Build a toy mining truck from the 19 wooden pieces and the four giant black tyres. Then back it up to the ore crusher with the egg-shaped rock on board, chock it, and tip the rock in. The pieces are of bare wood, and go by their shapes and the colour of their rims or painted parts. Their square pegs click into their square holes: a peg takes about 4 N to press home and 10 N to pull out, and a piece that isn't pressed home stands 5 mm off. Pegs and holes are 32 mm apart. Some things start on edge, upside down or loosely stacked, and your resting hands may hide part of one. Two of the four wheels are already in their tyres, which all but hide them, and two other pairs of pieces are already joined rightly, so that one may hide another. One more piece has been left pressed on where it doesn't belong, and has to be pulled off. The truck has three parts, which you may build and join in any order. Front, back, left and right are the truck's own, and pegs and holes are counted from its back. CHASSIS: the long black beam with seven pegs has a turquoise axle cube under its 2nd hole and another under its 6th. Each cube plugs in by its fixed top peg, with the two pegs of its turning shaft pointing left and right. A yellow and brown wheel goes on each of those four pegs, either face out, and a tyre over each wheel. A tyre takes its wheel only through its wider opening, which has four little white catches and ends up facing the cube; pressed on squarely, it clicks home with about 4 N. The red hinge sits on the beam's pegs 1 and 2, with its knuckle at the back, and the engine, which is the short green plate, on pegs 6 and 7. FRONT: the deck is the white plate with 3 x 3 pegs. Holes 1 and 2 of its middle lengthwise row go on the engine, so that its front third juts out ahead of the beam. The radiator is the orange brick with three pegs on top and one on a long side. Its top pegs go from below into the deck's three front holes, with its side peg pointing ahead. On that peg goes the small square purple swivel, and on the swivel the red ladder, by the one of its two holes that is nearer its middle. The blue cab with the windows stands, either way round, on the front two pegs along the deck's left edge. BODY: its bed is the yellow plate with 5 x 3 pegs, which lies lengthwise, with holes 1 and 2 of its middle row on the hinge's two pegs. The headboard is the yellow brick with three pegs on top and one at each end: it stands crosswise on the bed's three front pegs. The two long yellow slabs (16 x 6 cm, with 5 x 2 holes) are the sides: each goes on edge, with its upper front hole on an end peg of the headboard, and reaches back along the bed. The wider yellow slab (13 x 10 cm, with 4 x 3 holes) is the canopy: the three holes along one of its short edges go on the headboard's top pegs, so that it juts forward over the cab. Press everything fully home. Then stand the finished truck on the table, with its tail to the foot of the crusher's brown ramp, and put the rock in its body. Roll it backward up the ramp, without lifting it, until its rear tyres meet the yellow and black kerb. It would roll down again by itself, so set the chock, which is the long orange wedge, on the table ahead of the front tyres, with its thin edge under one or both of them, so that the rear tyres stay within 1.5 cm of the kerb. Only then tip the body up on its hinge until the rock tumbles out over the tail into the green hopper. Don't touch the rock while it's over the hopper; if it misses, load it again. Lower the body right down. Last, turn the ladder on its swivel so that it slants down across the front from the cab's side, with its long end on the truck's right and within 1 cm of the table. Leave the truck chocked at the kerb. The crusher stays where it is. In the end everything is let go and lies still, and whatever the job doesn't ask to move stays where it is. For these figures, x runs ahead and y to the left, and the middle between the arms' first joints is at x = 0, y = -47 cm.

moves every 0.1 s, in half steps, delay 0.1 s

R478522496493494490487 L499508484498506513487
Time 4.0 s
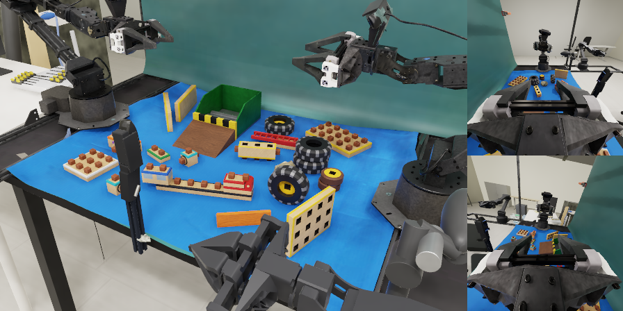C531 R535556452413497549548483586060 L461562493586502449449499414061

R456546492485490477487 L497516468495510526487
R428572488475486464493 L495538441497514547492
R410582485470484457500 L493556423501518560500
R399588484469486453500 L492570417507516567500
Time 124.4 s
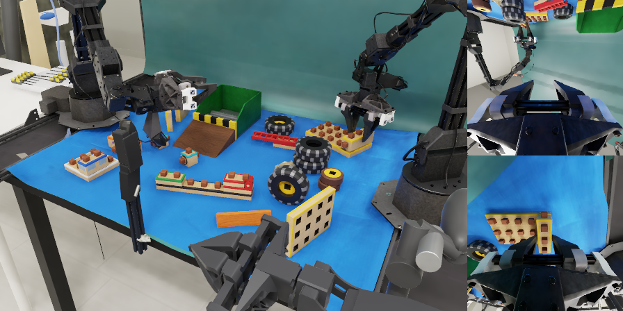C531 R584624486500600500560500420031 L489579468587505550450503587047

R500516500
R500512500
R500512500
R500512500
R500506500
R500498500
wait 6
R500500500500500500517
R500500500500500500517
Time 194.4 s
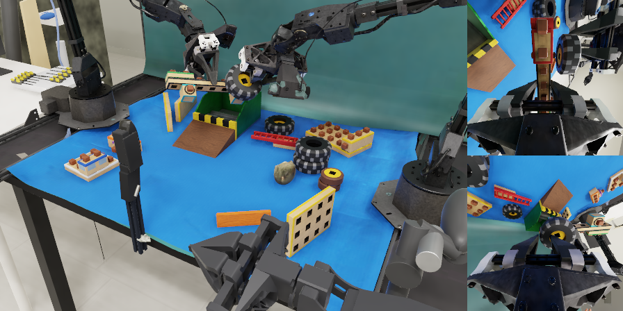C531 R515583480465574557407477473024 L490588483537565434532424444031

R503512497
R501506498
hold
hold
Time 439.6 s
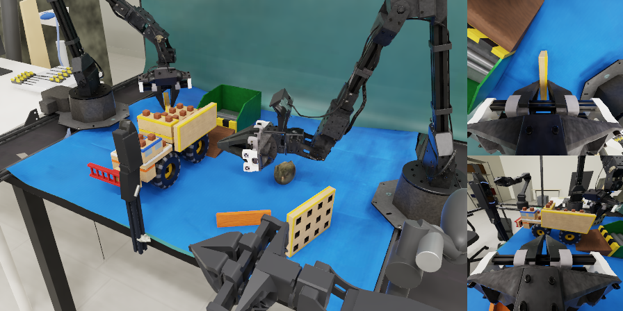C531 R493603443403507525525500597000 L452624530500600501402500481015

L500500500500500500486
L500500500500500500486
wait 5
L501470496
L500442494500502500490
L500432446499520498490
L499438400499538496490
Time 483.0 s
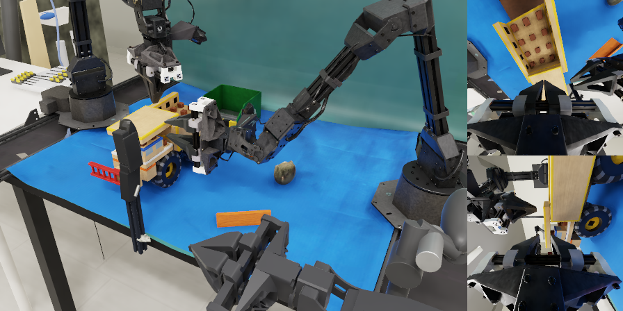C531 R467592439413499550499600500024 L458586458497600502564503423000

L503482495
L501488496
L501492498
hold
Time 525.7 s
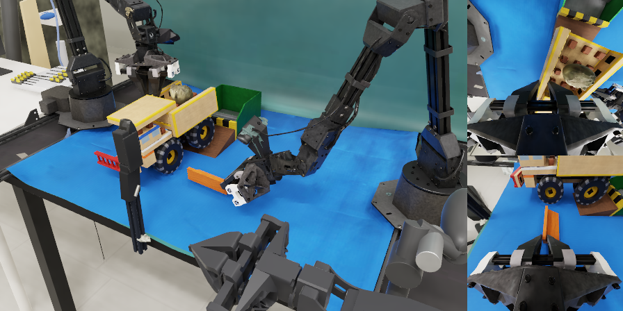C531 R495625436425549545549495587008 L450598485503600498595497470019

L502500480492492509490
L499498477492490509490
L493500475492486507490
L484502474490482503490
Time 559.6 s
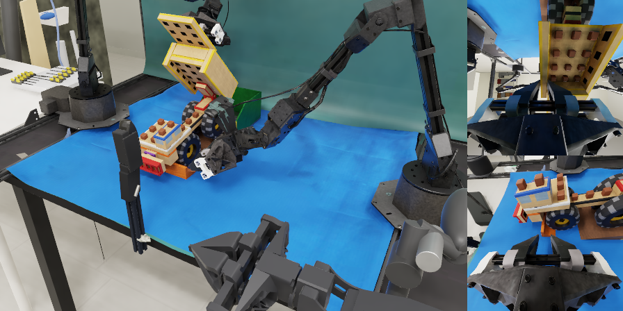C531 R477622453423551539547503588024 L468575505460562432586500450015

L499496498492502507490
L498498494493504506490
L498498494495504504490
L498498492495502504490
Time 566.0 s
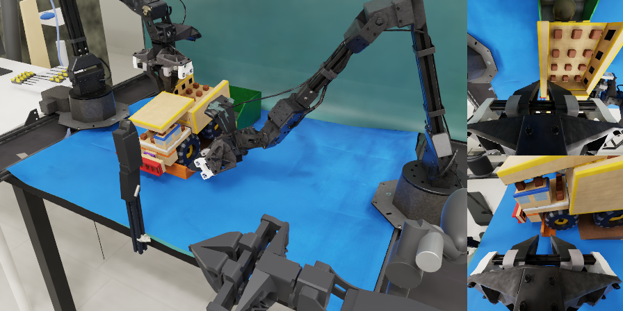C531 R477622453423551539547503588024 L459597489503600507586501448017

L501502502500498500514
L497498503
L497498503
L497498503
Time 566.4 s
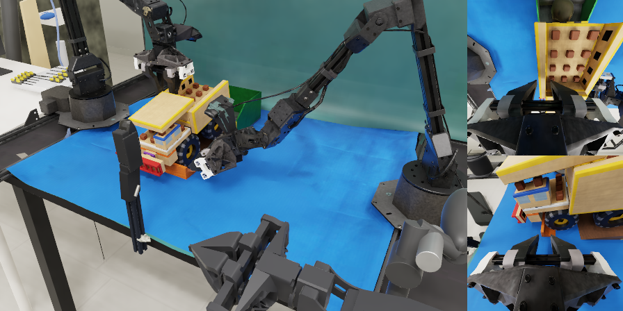C531 R477622453423551539547503588024 L460597489503600507586501448031

hold
hold
hold
R515492493 L500488500
R529480487 L499478498
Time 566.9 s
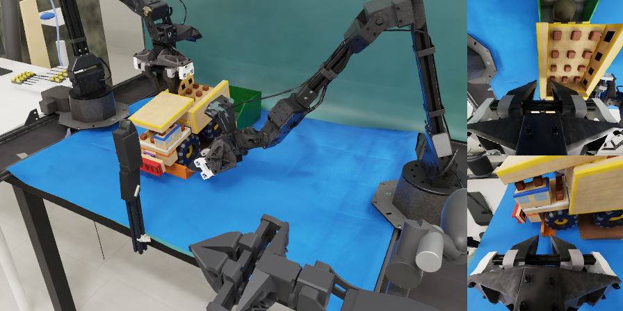C531 R478622453423551539547503588024 L459597490502600507586502449031

R549468475 L501466496
R555464467 L504458493
R546474472 L504464493
R541482477 L504468493
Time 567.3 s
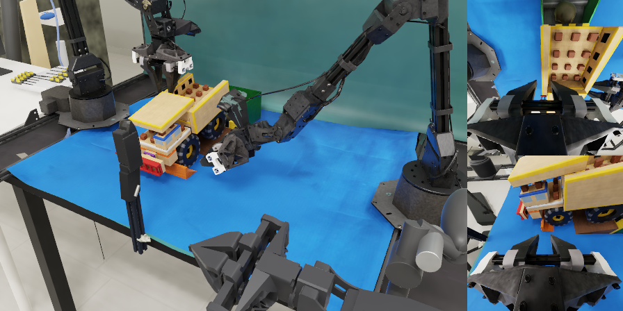C531 R486616449423550539547503588024 L459593490501600508586503449031

R539484482 L503470491
R535486483 L503470491
R528490483 L503472491
R525494484 L503476491
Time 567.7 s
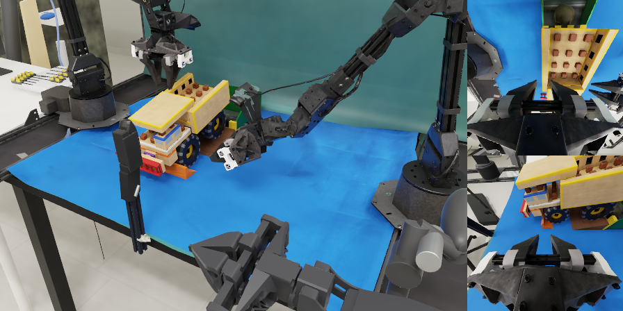C531 R491612446423550539547503588024 L459589490501600508586503450031

R519498488 L503482491
R517500489 L503482491
R518502490 L504482493495502497500
R517500489 L504482493
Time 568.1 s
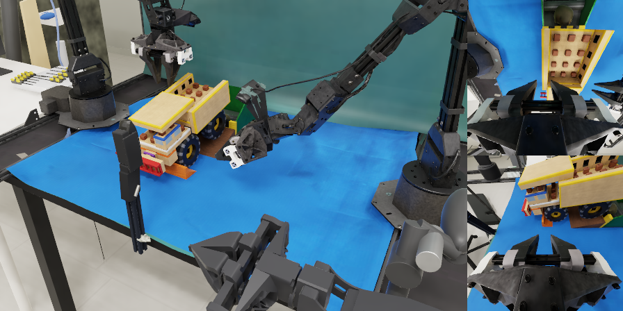C531 R494611445423550539547504588024 L459588490501600507586503450031

R517500489 L503482491
R514504490 L504484493
R508506491 L504486493
R507508496 L505488494
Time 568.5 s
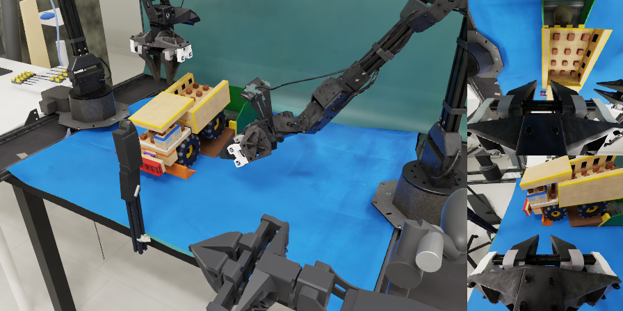C531 R495609444423550539547504588024 L458587489501600507587502450031

R505510496 L505490494
R505510496 L505490494
R505510496 L505490494
R503508497 L505492494
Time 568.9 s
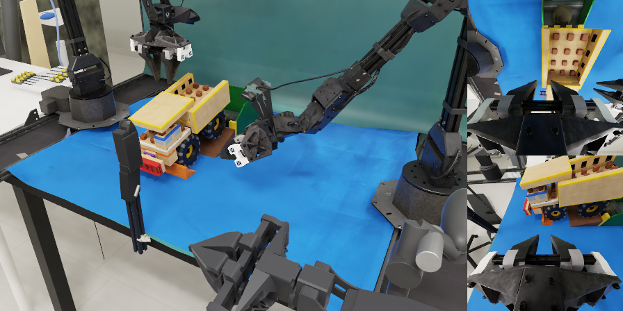C531 R496610444423550539547504588024 L459586489502600506586502450031

R503508497 L503494495
R501506498
hold
hold
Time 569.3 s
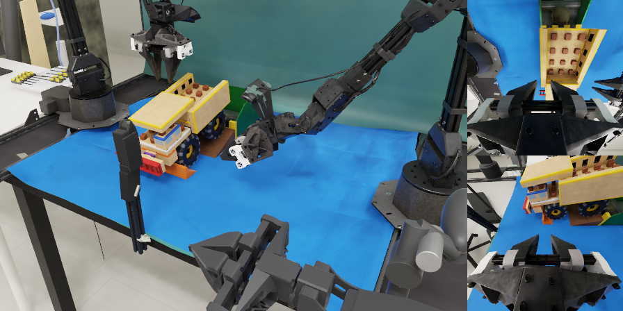C531 R496610443423550539547503588024 L459585489503600506586501449031

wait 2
L474488510506502498469
L450474521511502495469
L413494495525504486483
L391522464537506478500
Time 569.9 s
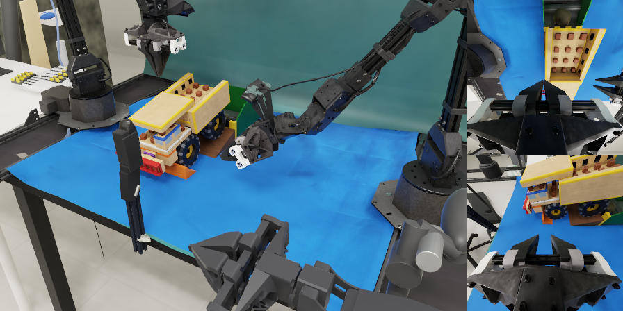C531 R496610443423551539547503588024 L450582489509599514586499449000

L393550430543512475500
L408566417544514474500
L433584409543510477500
L448590405541510477500
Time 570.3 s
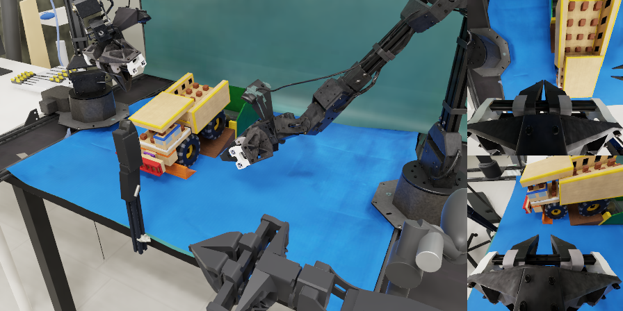C531 R496610443423551539547503588024 L435591475523591534583500444000

L474592399535508479500
L488594397530506481500
L506576421519502488500
L516556447512500492500
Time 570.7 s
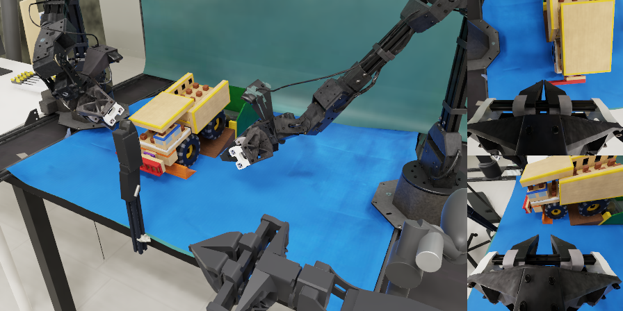C531 R496611443423551539547503588024 L432608456534581548580502440000

L515528475505498494500
L508512493
L507502502
L506502505
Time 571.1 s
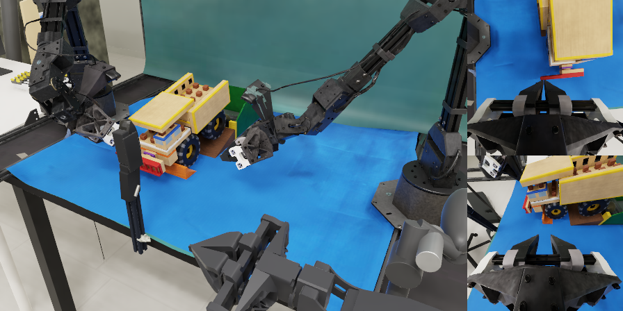C531 R496611443423551539547503588024 L433610454535580549580501440000

L506502505
L504502505
L504502505
L504500505
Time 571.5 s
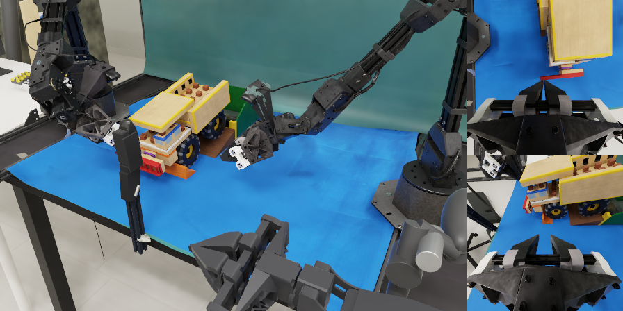C531 R496611443423551539547503588024 L433610453535580549580501441000

L503500503
hold
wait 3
L502512508
L505522511502502499500
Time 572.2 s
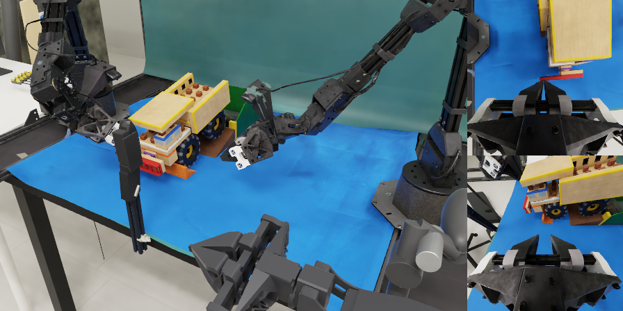C531 R496611443423551539547503588024 L434611454535579549581501441000

L507532515
L505534515
L500534513
L499530511
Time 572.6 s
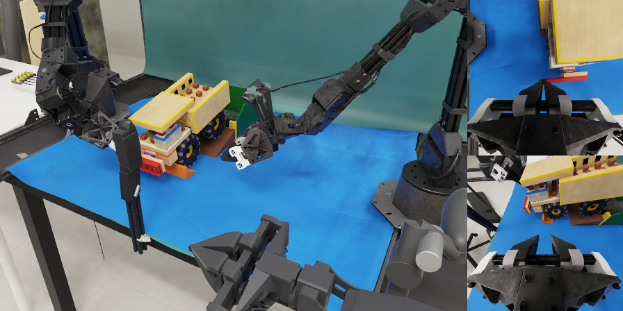C531 R496611443423551539547503588024 L435616456536579550580501441000

L498528509
L500526506
L500520506
L501516504
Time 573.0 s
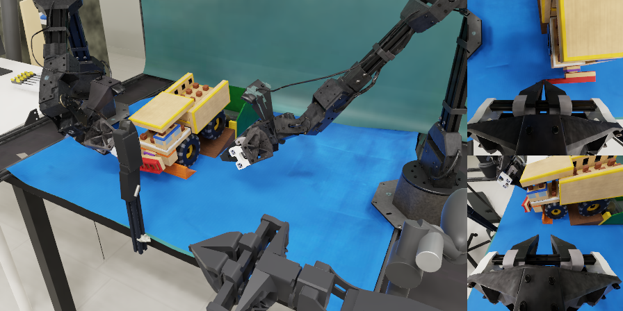C531 R496611443423551539547503588024 L435620457536579550580501440000

L501518504
L501518504
L501514504
L501512504
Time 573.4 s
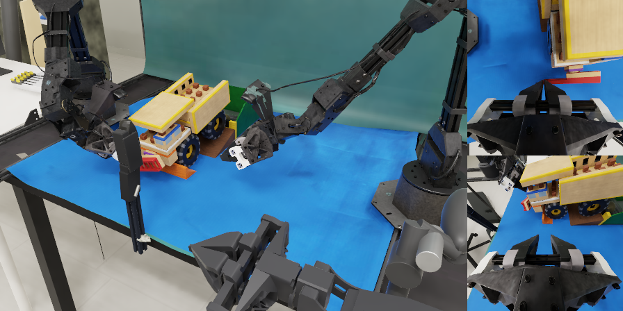C531 R496611443423551539547503588024 L435623458536579549580501440000

L503512503
L501508502
L501504504
L499504502
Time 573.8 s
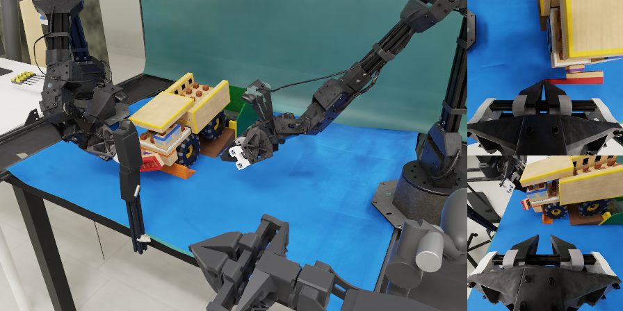C531 R496611443423551539547503588024 L435624458536579550580501440000

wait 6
L500502500
L502504501
L502504499
L502504501
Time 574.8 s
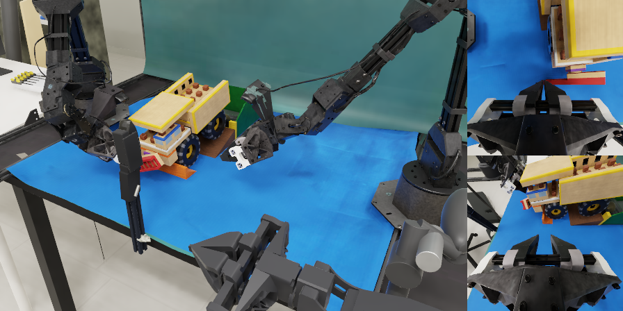C531 R496611443423551539547503588024 L435624458536579550580501440000

hold
hold
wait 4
L482468489
L465436479
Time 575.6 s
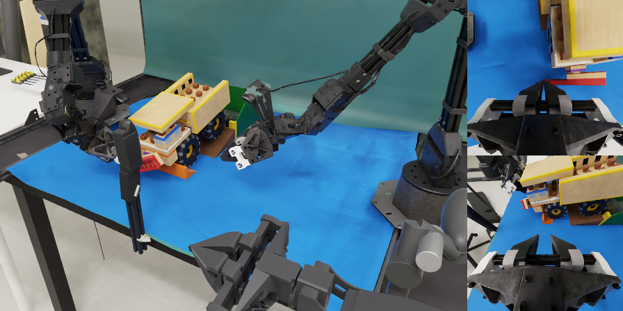C531 R496611443423551539547503588024 L435624459536578551581502441000

L453410462
L447398449
L461430462494504502500
L479460479494504502500
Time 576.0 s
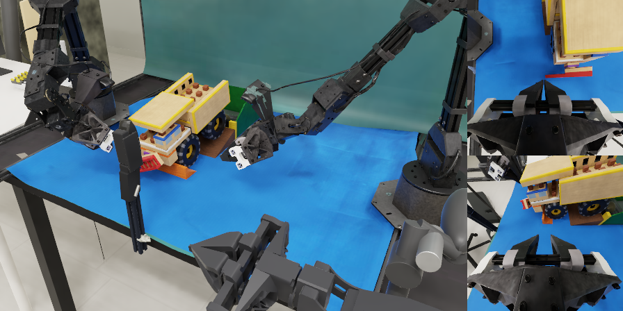C531 R496611443423551539547503588024 L429611453536578552581502442000

L490480488494502502500
L493482490
L493484490
L495484489
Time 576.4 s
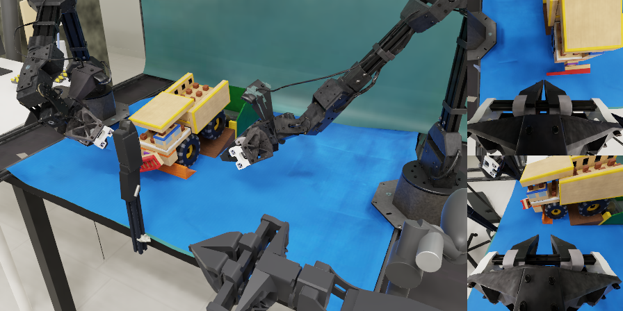C531 R496611443423551539547503588024 L428610453535578551581501442000

L495488491
L496494495
L497496497
L498498499
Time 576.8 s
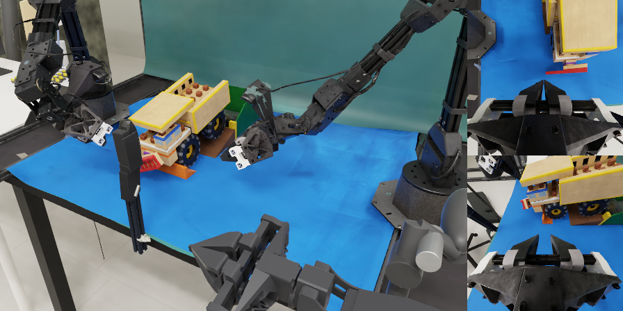C531 R496611443423551539547503588024 L428609452535579550581501441000

hold
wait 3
L491470505500500500540
L483440511501500502540
L484450509500502500529
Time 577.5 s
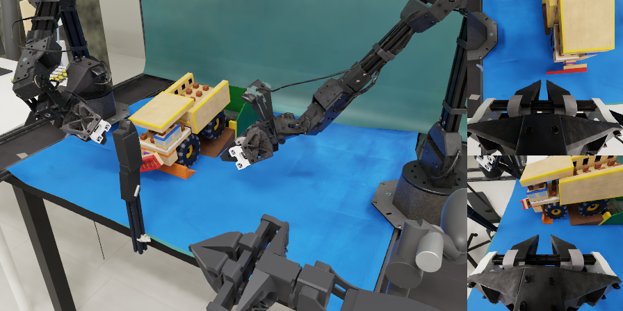C531 R496611443423551539547503588024 L426604453535579550581501441031

L491476505500500500510
L498494501
hold
hold
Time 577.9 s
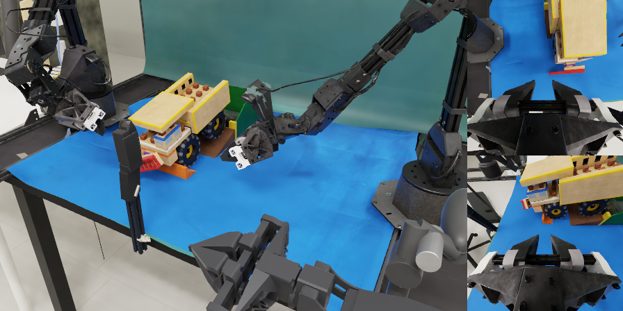C531 R496611443423551539547503588024 L425601453535579550581501441040

hold
hold
hold
hold
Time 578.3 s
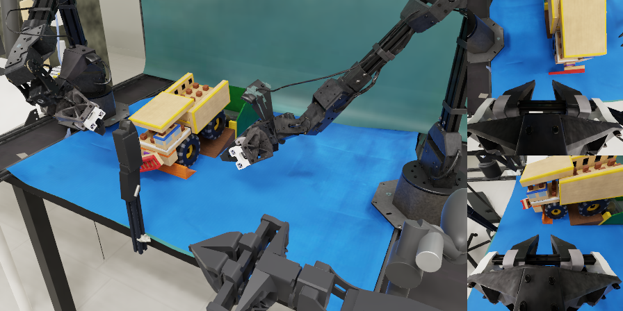C531 R496611443423551539547503588024 L425601453535579550581501441040

hold
hold
hold
hold
